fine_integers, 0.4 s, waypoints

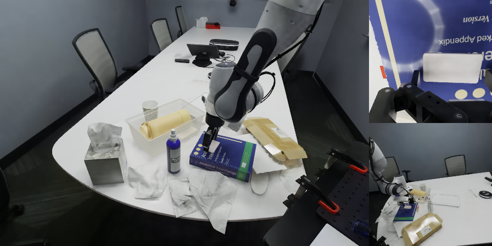R 561 84 56, 4 2 -100, -41 91 0, 88. Camera 133 578 614, 63 -52 -57, -62 -78 2
56087,8405,5622,-6426,30268,199,8800

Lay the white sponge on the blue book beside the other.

57737,8648,13417,-6315,30287,111,8800
